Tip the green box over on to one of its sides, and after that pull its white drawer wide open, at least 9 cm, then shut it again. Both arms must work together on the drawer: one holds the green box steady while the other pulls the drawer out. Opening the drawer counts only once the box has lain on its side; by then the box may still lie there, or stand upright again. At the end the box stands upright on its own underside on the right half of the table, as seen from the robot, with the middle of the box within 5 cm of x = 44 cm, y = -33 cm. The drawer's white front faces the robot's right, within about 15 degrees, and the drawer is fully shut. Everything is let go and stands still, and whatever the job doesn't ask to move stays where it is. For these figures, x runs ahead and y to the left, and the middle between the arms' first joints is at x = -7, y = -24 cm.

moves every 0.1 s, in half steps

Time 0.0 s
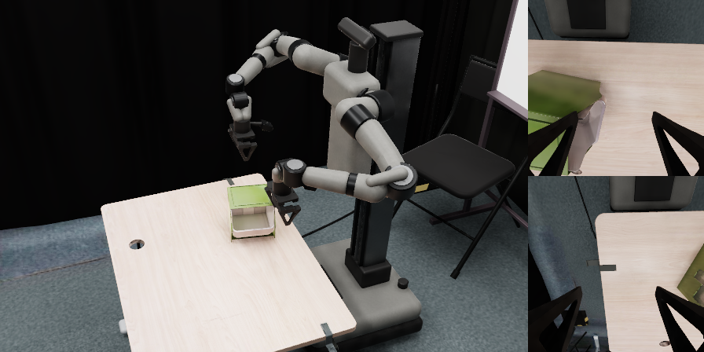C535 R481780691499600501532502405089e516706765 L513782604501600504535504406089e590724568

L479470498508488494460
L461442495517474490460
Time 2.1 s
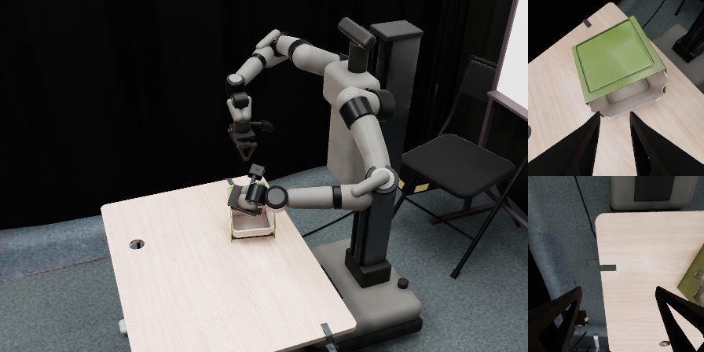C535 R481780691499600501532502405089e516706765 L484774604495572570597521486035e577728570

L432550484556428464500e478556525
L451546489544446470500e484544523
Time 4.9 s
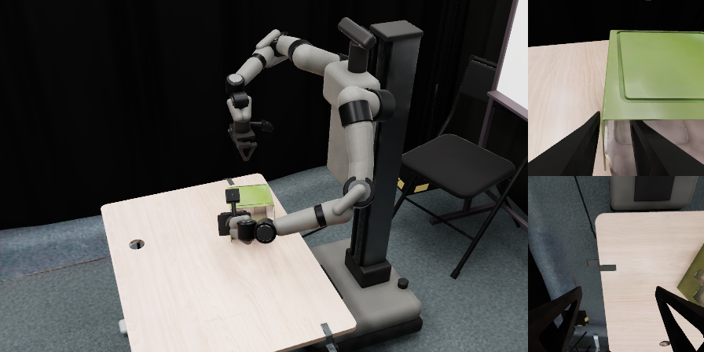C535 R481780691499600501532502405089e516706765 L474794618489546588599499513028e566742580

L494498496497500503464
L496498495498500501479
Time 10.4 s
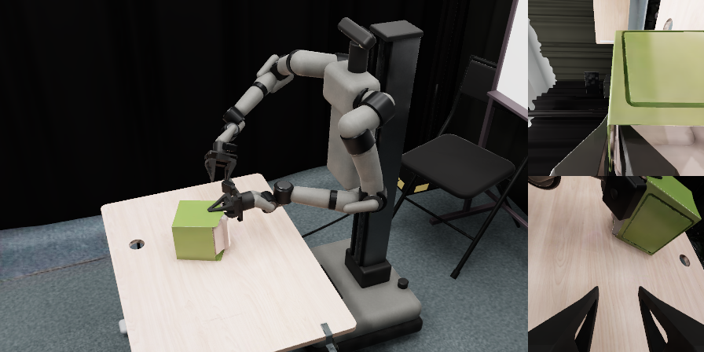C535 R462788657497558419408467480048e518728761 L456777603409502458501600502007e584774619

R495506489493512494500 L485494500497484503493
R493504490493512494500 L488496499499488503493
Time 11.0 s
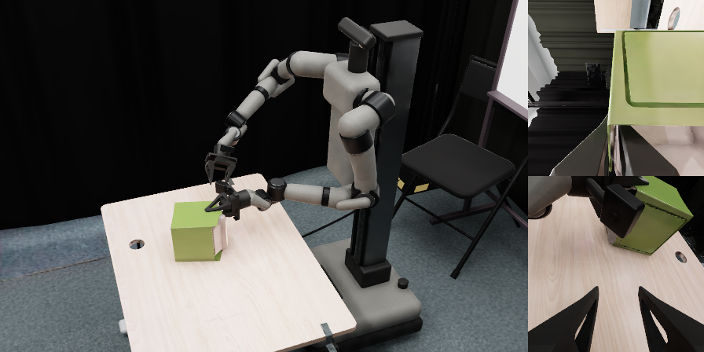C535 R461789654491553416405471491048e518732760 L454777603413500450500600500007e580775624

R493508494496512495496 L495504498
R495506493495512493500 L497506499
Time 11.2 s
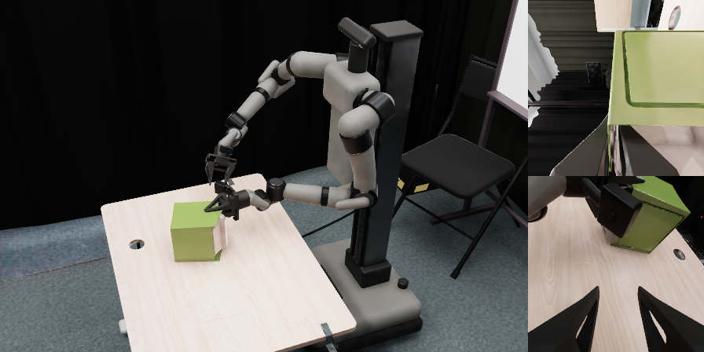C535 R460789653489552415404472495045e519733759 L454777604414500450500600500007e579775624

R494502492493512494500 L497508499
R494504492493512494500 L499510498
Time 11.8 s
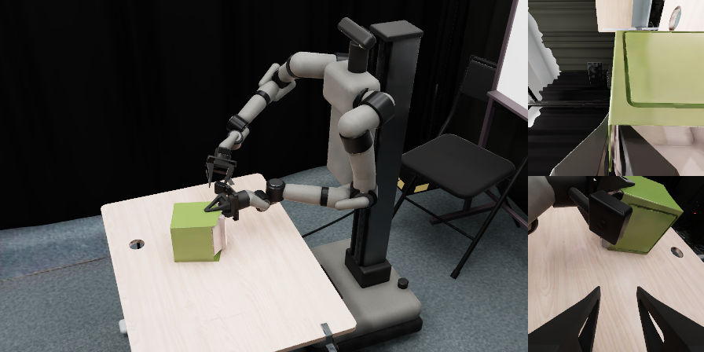C535 R460790651486549414403476502044e519735758 L454778604414499450499600499007e579775625

R497502503 L498508496
R497502503 L499506498
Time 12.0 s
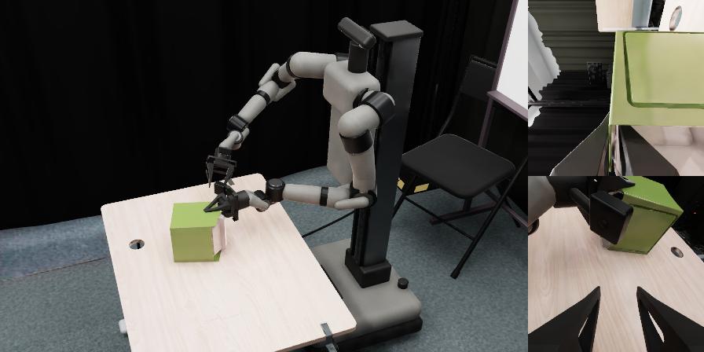C535 R460790651486549414403476502044e519735758 L454778604414499450499600499007e579775625

R497502503 L499506498
L500506500
L500506500
L502506499
L502506499
L500506500502498499524
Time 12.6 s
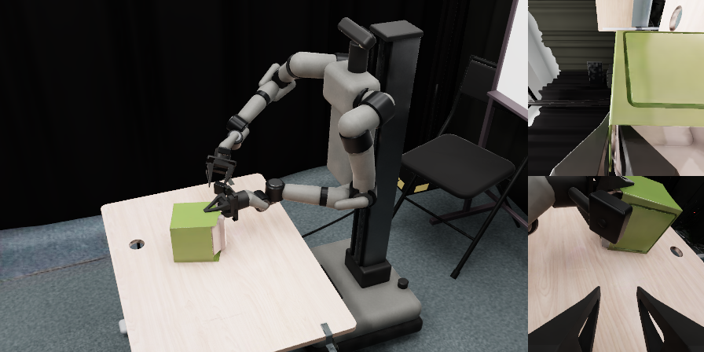C535 R459790651485549414403476503044e519735758 L453778604414499449499600499007e578775625

L500506500502498499524
L502502499500500500519
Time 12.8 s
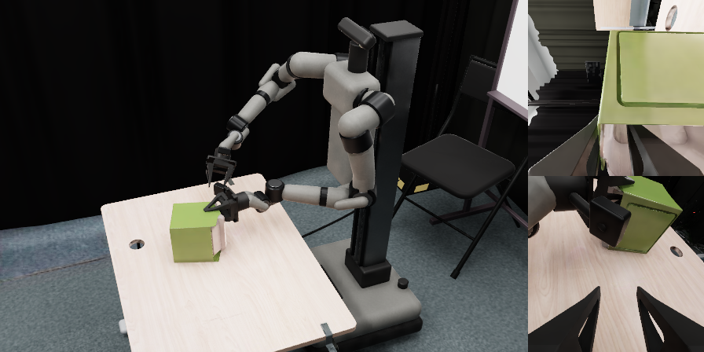C535 R459790652485549414403476503044e519735758 L453780604414500449500600500028e578775625

L500492500
L500494500
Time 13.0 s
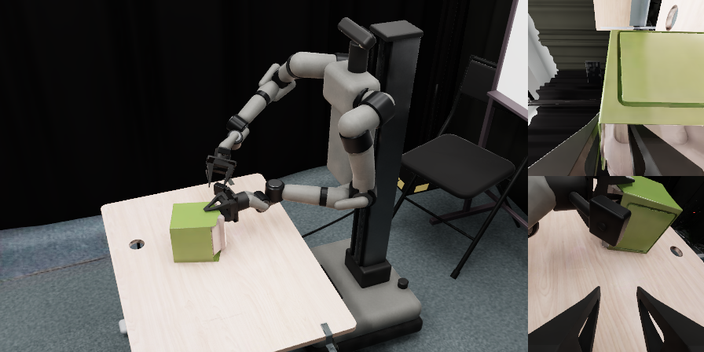C535 R459790652485549414403476503044e519735758 L454779603414500449500600500029e578775625

L500496500
hold
L509496505500512500500
L517496508500522500500
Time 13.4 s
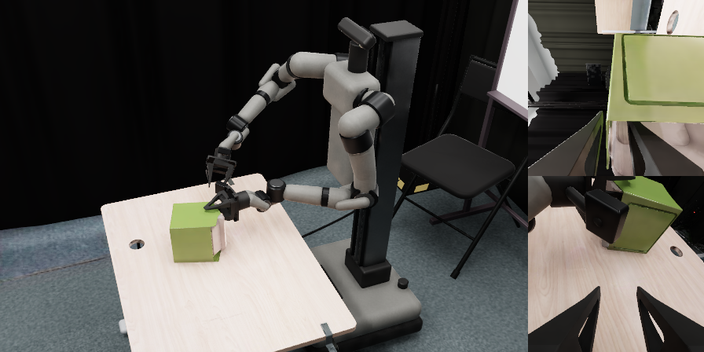C535 R459790652485549414403476503044e519735758 L454778604413500451499600501029e579775624

R502500490497502499500 L524502509497528499500
R507500482497504497500 L525510513499528498500
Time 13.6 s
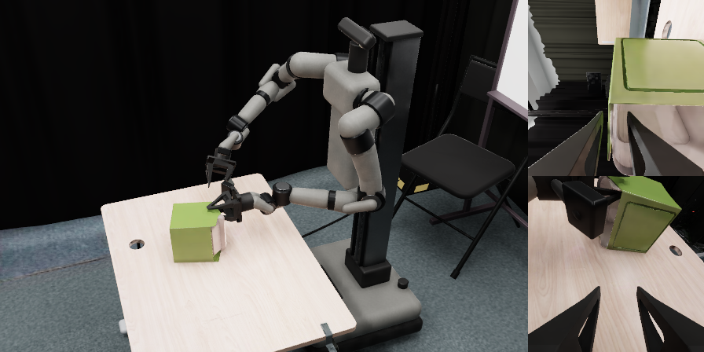C535 R459790652484549414403476504044e519735758 L456778605409500460500600501029e584774619

R511500475497506497500 L525504513497528499500
R512498473495504498500 L525502513497528499500
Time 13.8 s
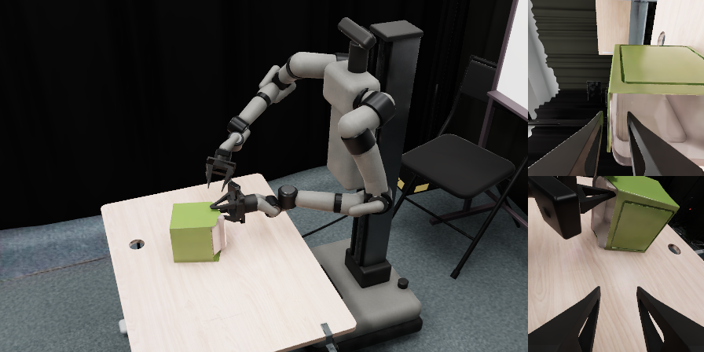C535 R459790650482549415403477507044e519737757 L459778606404500471500600500029e589773614

R517496469494502496500 L525502513497530499500
R516498471495504498500 L525502513500530500500
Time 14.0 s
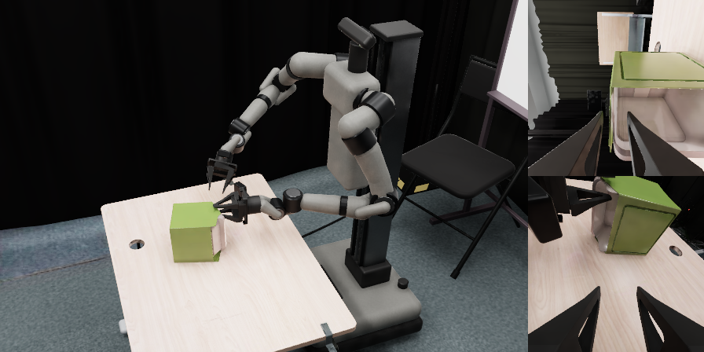C535 R460790648481548414403478510044e519739756 L461778607402500481500600500029e593771609

R516496471495504498500 L525502513500528500500
R516496471495504498500 L524502514500528500500
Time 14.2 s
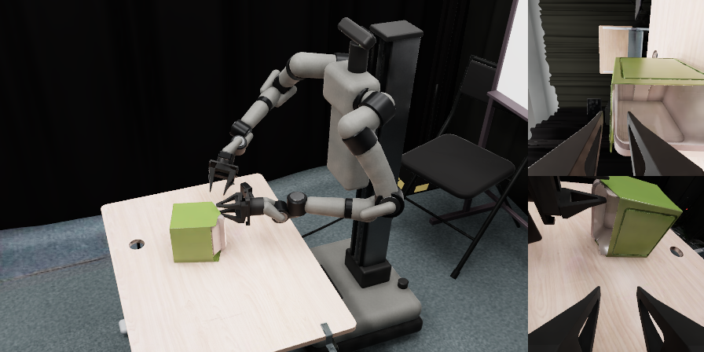C535 R461791645479547414403479512044e520740755 L463778608400500491500600501029e596768605

R514496472497504497500 L516492511509526496500
R516496471497504497500 L506480504518524492500e516482471
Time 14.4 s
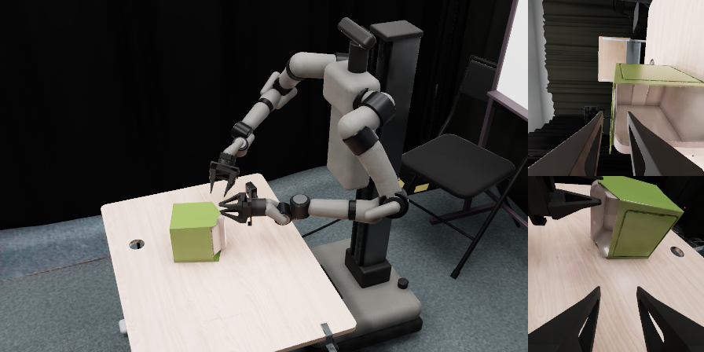C535 R461791643478546414403480514044e520742754 L464777609400501499501600505029e597766601

R515494469495502498500 L501472506524524489500e509482472
R513494470495502498500 L502476505526524489500
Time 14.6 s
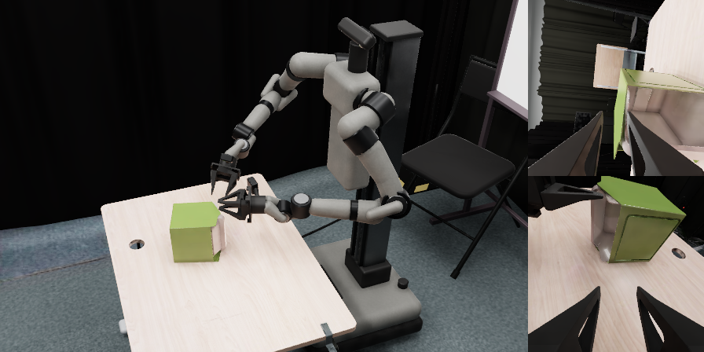C535 R462790641477546414403481516044e520743753 L464774608400503505504599512029e598765599

R512496473495504498500 L502482505523524488505
R512498473495504498500 L498476501521522488505
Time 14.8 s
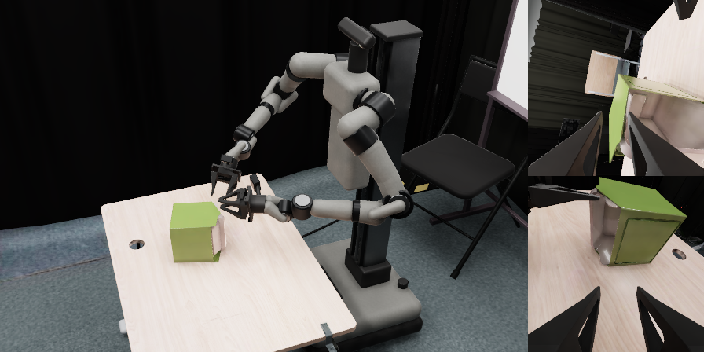C535 R462790639476545414403482518044e520744752 L465773609401507514510597521030e599763596

R516498471495504498500 L494478501524518485500
R516496471497504497500 L491484500524514481500
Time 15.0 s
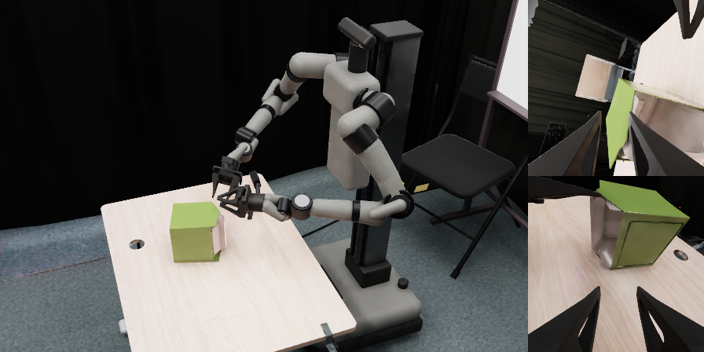C535 R463791637474544414404484521044e521747750 L464771609403512522519593531033e598761593

R514496472497504497500 L488490497522510475500
R513492470495504498500 L484492494521506473500
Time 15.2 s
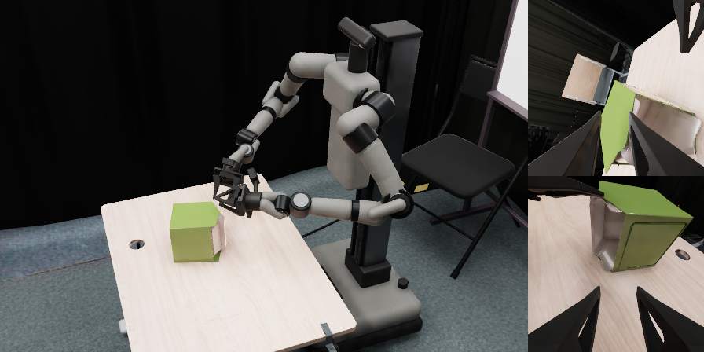C535 R464791635473543414404485523044e521748749 L463770609406519527529588538033e597759591

R514494472495504498500 L482494488522504471500
R514496472495504498500 L482496488522502471500
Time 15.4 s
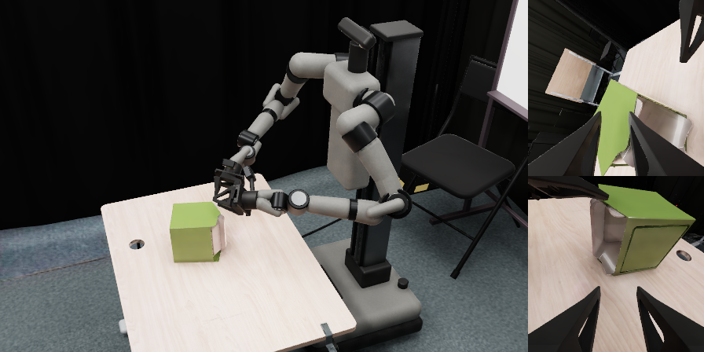C535 R465791632471542414404486525044e522750747 L462770608408527530538581545033e595759589

R514496472495504498500 L482494488522502471506
R512494473 L483494490522504471506
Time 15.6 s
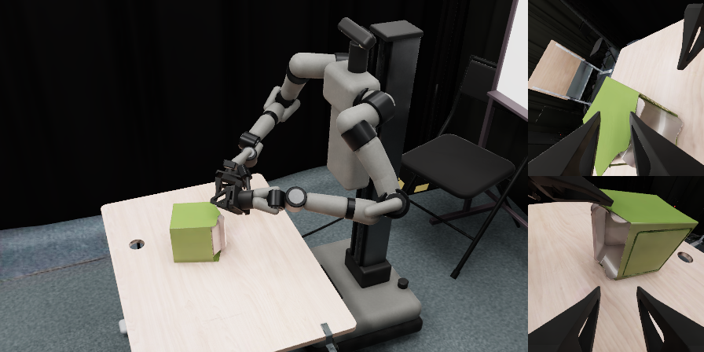C535 R465790630470541414404487527044e522751746 L461771607411533532545574550035e593758588

R513496475497504497500 L482492488523502472505
R511498475495506498500 L480496485522500471500
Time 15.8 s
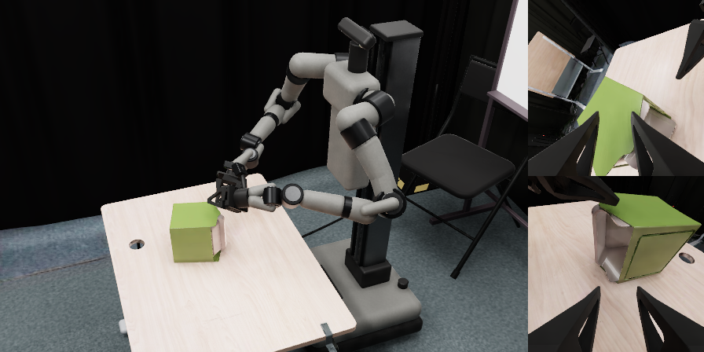C535 R466790629469541414405488528044e522753745 L459770606415539536553565554038e590757587

R512500473495504498500 L478500486519496470500e461480480
R513502475497504497500 L476496486518492470500e456478480
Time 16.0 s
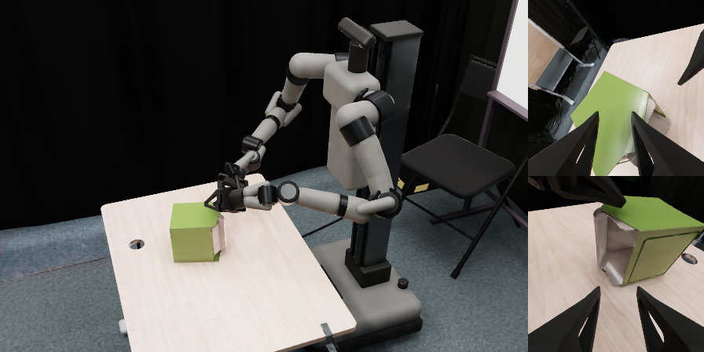C535 R467790626468540414405490530044e523754743 L457771604419545538559554560039e587755585

R510498474497504497500 L475496489514488472500
R512496473497504497500 L476502485513486470500
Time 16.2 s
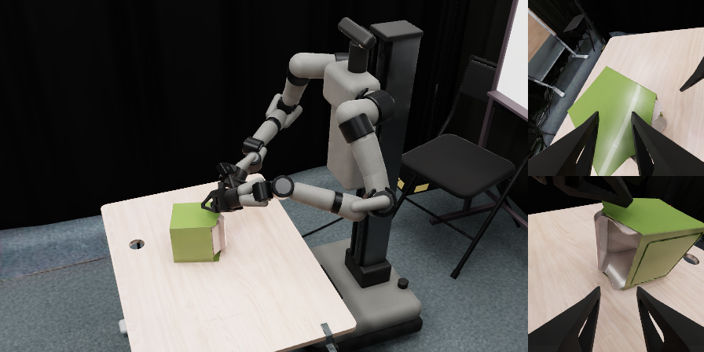C535 R468790624467539414406491532044e523756741 L455771603423552537561545565039e582753584

R513498475497504499500 L475502487513484470500
R511500475497504499500 L475498487511484471500
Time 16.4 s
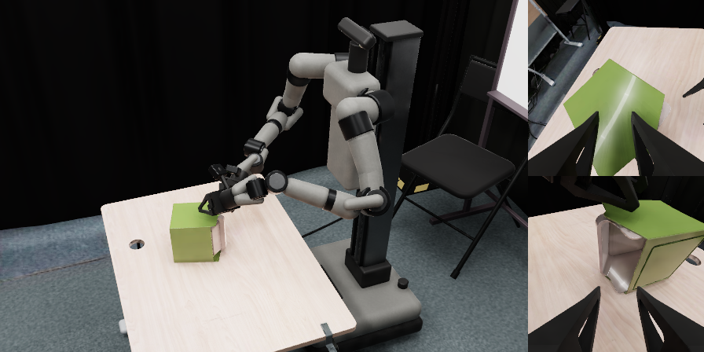C535 R468790622465538414406492534044e524757739 L453772601427559535562534571039e577752583

R511500475497504497500 L474494490509484472500
R511500475495504498500 L474496490509486472500
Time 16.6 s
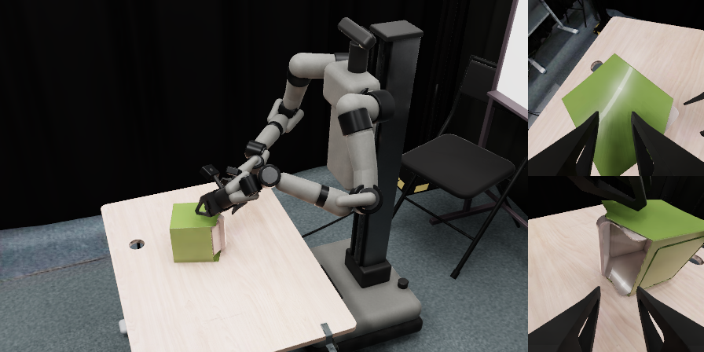C535 R469790619464538415407494537044e525759737 L451773599433567532560523577039e571749583

R510498483 L481492495508490483500
R509498485497502499500 L483494497507492486500
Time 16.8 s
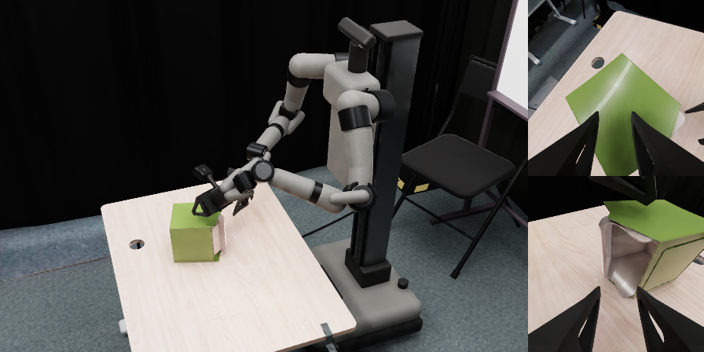C535 R470791618463537415407495538044e525760736 L449772598436570531558518579039e566747583

R506496484497504499500 L485502496509490481500
R509496481 L482500495508490479500
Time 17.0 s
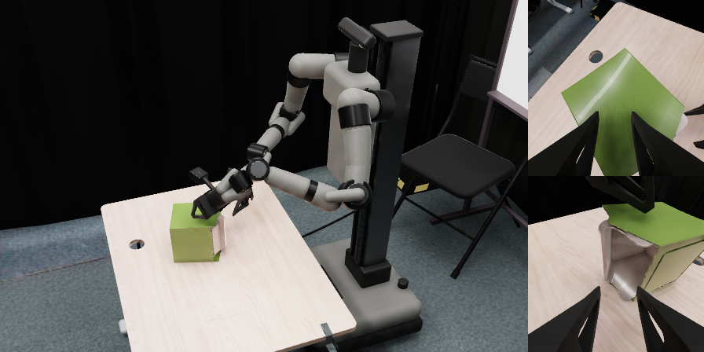C535 R470790617462537415408496539044e526761734 L448774597440574531556511582039e563746583

R508500488 L487490499504494489500
R506500489498502501500e518516486 L490496502503496492500
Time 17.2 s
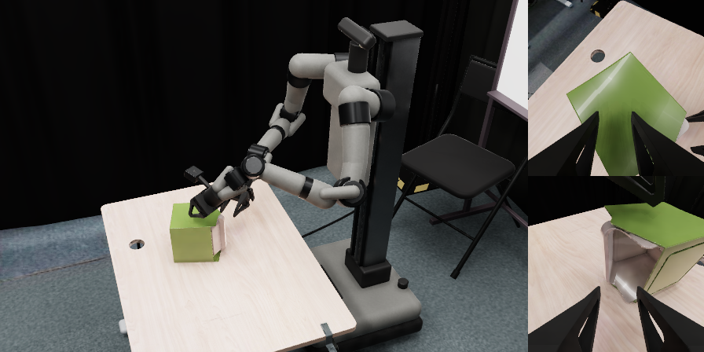C535 R470790616462537415408496540044e526762733 L447772597442575530554509584039e559744583

R507500486497504499500e521520482 L491506500504494489500
R512498482 L491510500505494487500
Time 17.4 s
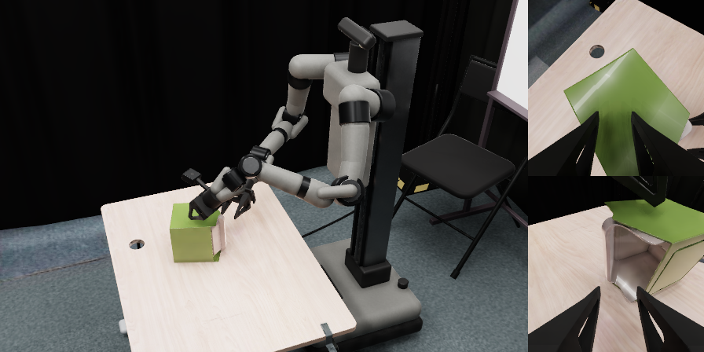C535 R471791615461537416409497541044e528763732 L446774596444578530552505585039e558743584

R507492486 L489498500503496492500
R501492488498502501500 L493500503
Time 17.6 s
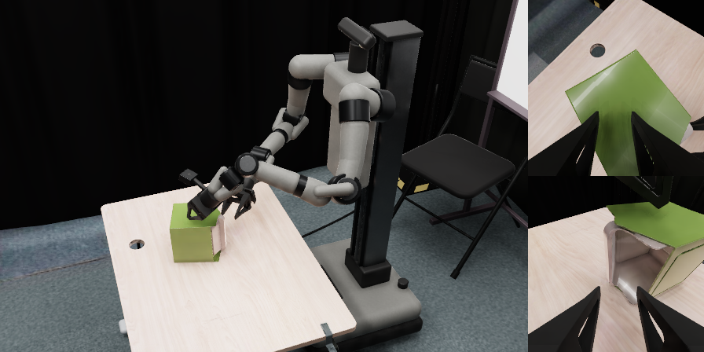C535 R471791614460536416409498542044e529764731 L445774596445578530551503586039e556742584

R504496489 L497508503503500497500
R507496486497502499500e517514484 L499512503
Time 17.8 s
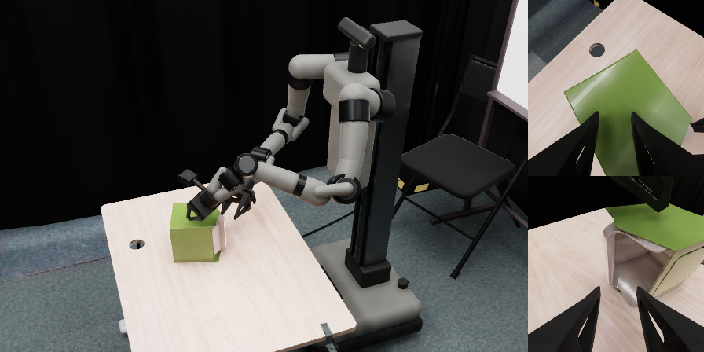C535 R471790613460536416410498543044e529765730 L445775596446579530551502586039e555742585

R507498486e519516483 L498512501502500495500
R508498488 L497508503
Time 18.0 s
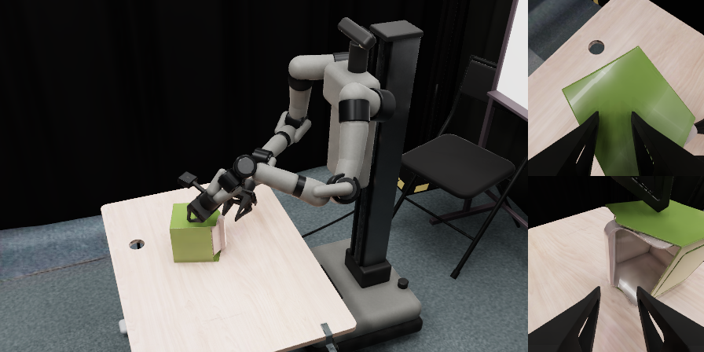C535 R472792613459537417410498544044e531766729 L445776596447579531551501586039e555742585

R505492487498500501500 L495506504
R505492487 L497508503
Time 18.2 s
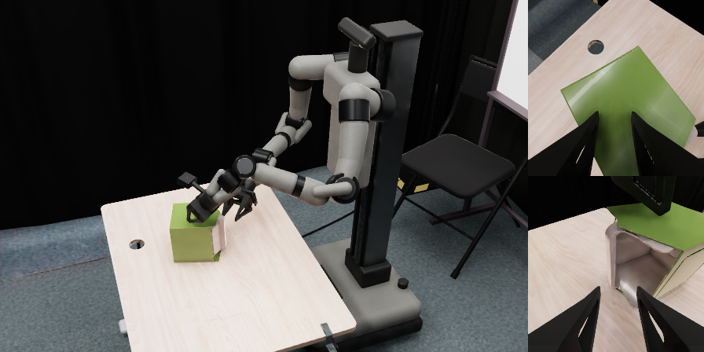C535 R472791612458536417410499544044e531767728 L445776596448579531551500586039e555742585

R505494487497500499500 L499510503
R506498489e517512488 L499512503
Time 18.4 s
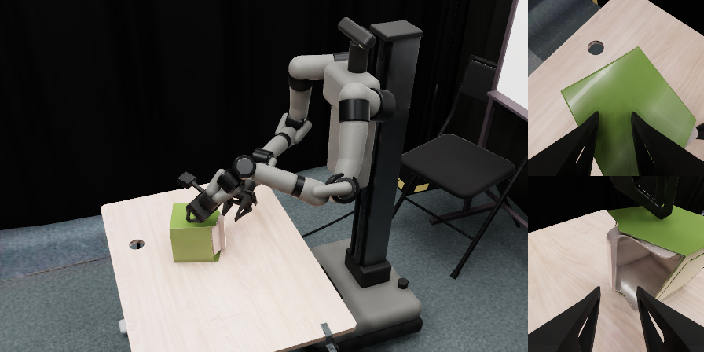C535 R472790611458536417411499545044e532767727 L445776596447579531551500586039e555742585

R507500490497500499500e520512487 L499516503
R507496490 L499518503
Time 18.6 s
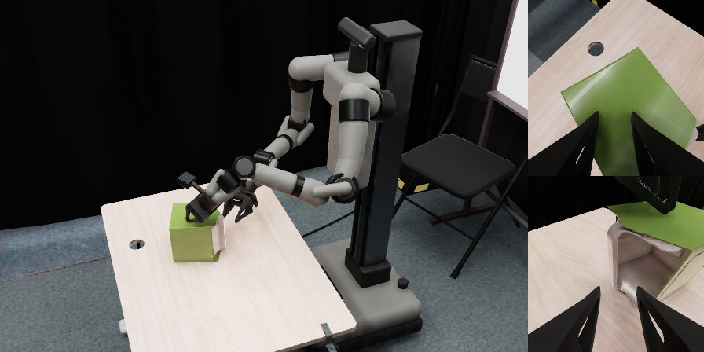C535 R472792610457536417411500546044e534768726 L444776596447579532552500586039e555742585

R507492490 L503518503
R503490492 L505518502
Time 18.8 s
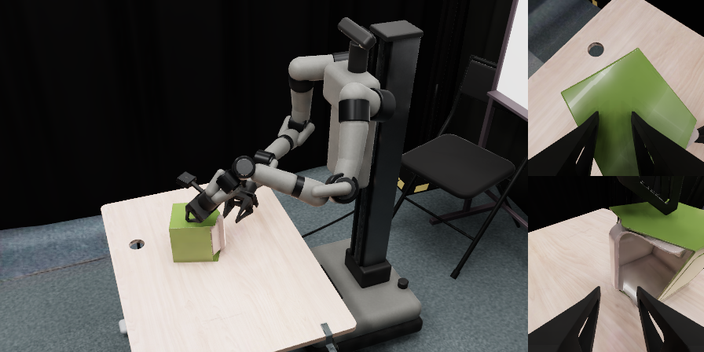C535 R472791610457536417411500546044e534768725 L444776596447579532552500586039e554742585

R504492494 L505518502
R504492494 L505518502
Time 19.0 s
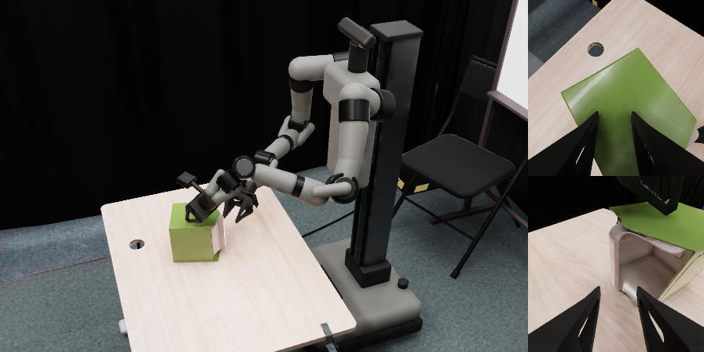C535 R473791610457536417411500546044e534768725 L444776596447579532552500586039e554742585

R504492494 L505518502
R504494494 L505518502
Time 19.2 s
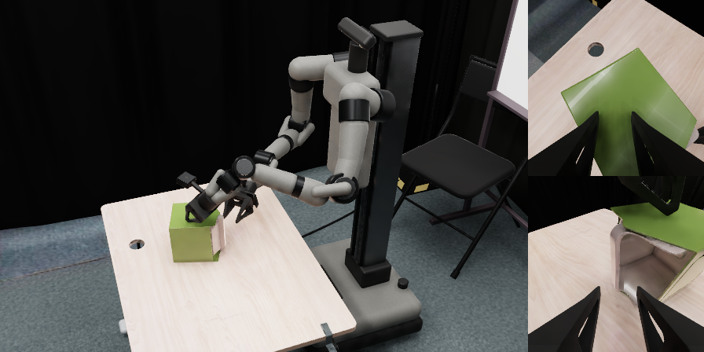C535 R473791610458536417411500545044e534768725 L444776596447579532552500586039e554742585

R503494497 L505518502
R501496497 L505518502
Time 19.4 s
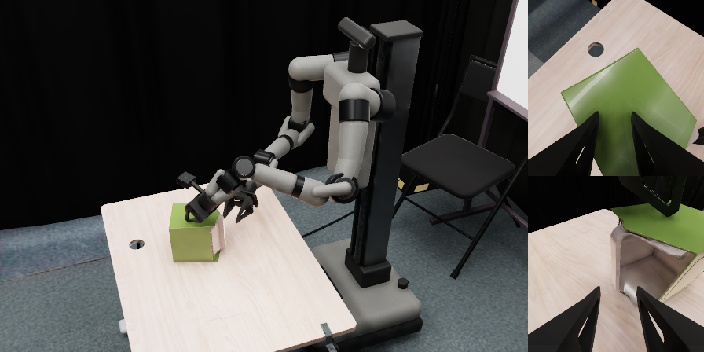C535 R473791610458536417411500545044e534769725 L444776596447579532552500586039e554742585

L505518502
L505518502
L505518502
R496500491 L505518502
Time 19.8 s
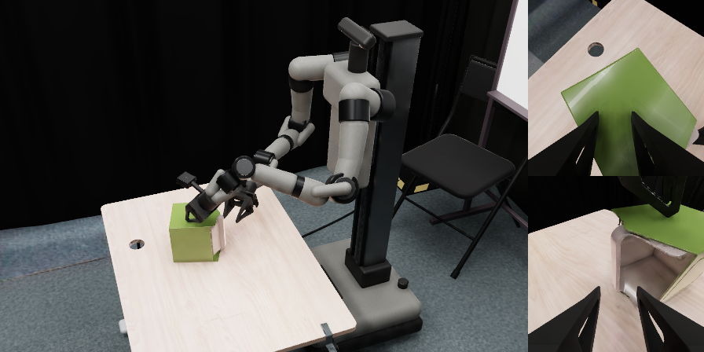C535 R473791609458535416411500545044e534769725 L444776596447579532552500586039e554742585

R493504479 L505518502
R491508474 L505518502
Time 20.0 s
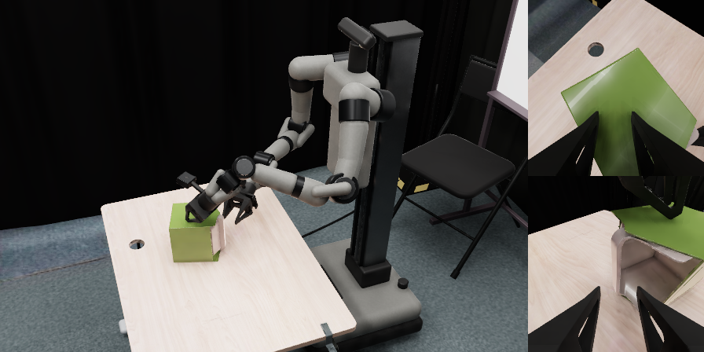C535 R472791608458535416411500545044e534769723 L444776596447579532552500586039e554742585

R491508474 L505518502
R491508475 L505518502
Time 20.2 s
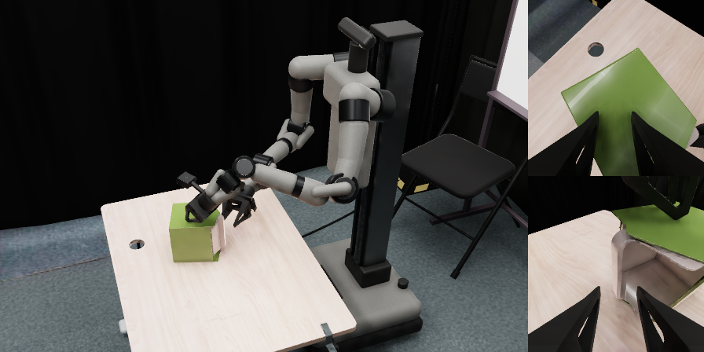C535 R471792605458535416411500545044e533769720 L444776596447579532552500586039e554742585

R491508475 L505518502
R491510475 L505518502
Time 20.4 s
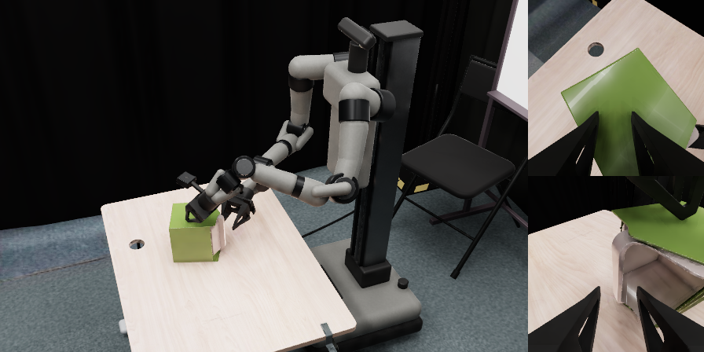C535 R470793603458535416411500545044e532769718 L444776596447579532552500586039e554742585

R489508474 L505518502
R489508474 L505518502
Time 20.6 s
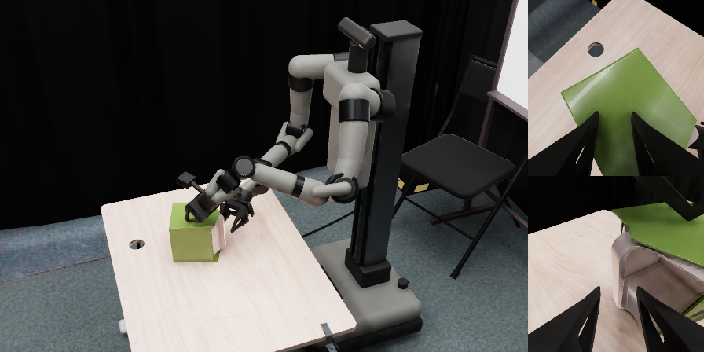C535 R469794600458535416411500545044e531769715 L444776596447579532552500586039e554742585

R489508476 L505518502
R489510476 L505518502
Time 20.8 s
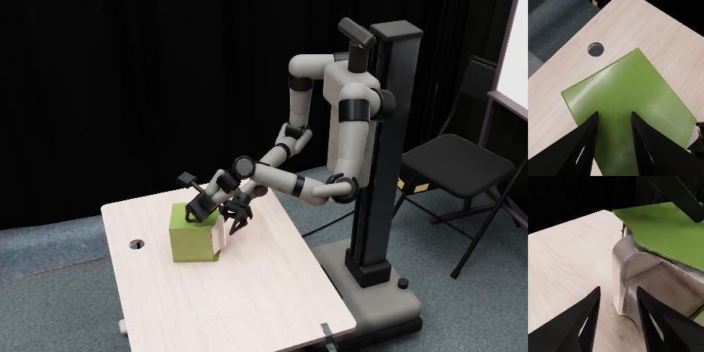C535 R468794599458535416411500545044e531769713 L444776596447579532552500586039e554742585

R488510477 L505518502
R488510477 L505518502
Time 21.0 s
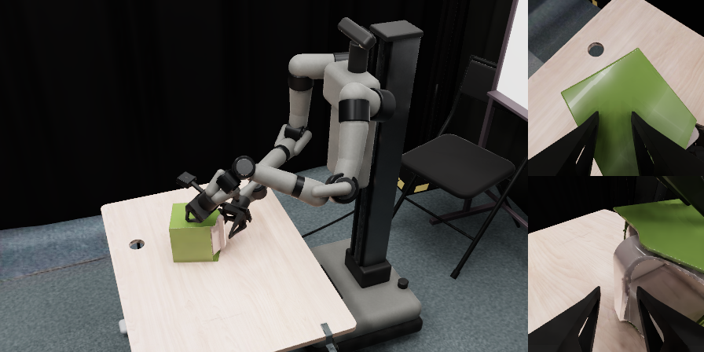C535 R467796596458535416411500545044e530769711 L444776596447579532552500586039e554742585

R487508475 L505518502
R490504487500498500460 L505518502
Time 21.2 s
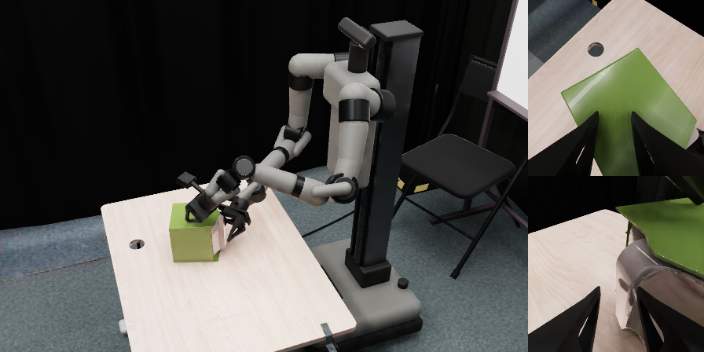C535 R467796593459535416410500544036e529769708 L444776596447579532552500586039e554742585

R492500497500500500460 L505518502
R493500503500502500471e505504498 L505518502
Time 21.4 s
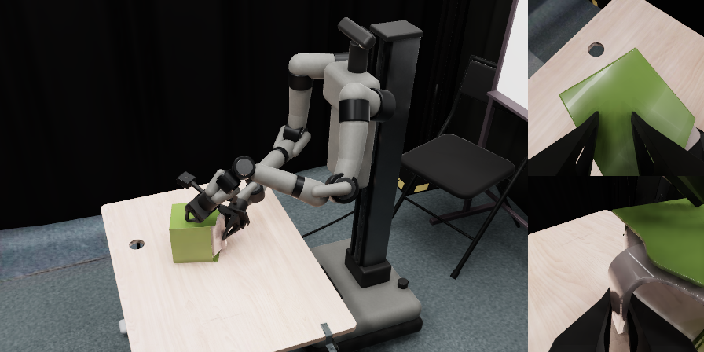C535 R466796593459535416410500544014e529768707 L444776596447579531551501586039e554742585

R498502501500500500487 L505518502
R500502500500500500487 L506518504
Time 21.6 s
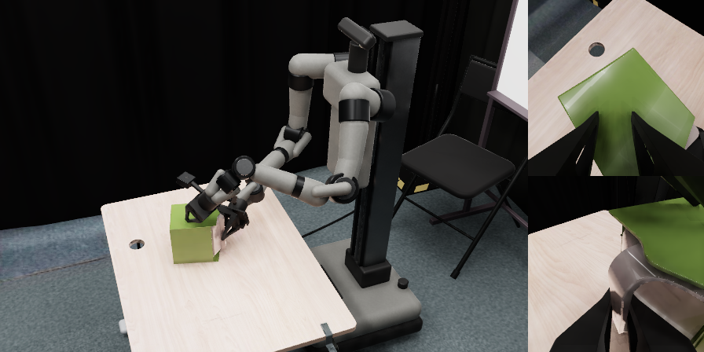C535 R466796593458535416410500544014e530769707 L444776596447579531551501586039e554742585

R500502500500500500487 L506518504
R512502501 L506518504
